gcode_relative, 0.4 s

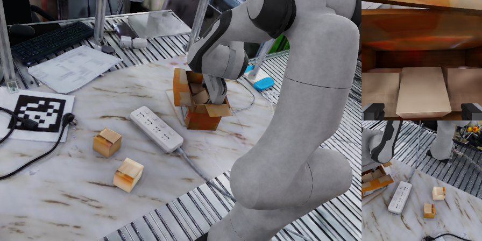R 475 -270 101, 3 -1 -100, 91 -41 3, 78. Camera -90 470 815, 47 -54 -69, -56 -79 24

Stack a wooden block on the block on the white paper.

G91 G1 X0.2 Y-0.2 Z-1.0 A0.0 B0.0 C0.0 S77.7
